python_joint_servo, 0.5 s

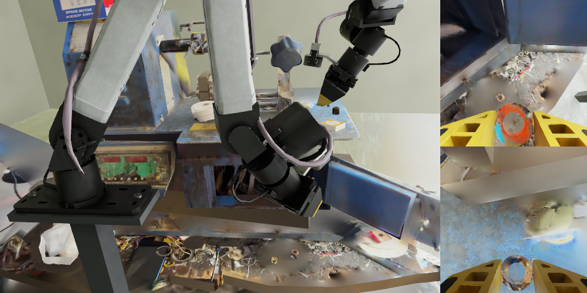R joints 17 136 104 -45 -34 -60, 449 -78 288, 2 59 -81, 99 -13 -8, 23. L joints -73 126 37 31 -22 -27, 171 -18 170, 52 -36 -78, -62 -78 -5, 27. Camera -409 4 545, 90 19 -40, 17 -98 -9
right.servo_j([0.294, 2.373, 1.817, -0.792, -0.586, -1.052])
right.gripper.move(0.023)
left.servo_j([-1.267, 2.191, 0.653, 0.536, -0.388, -0.466])
left.gripper.move(0.027)

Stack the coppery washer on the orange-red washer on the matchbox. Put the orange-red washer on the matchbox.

right.servo_j([0.233, 2.297, 1.807, -0.823, -0.641, -1.158])
right.gripper.move(0.018)
left.servo_j([-1.317, 2.040, 0.934, 0.025, -0.609, -0.821])
left.gripper.move(0.022)
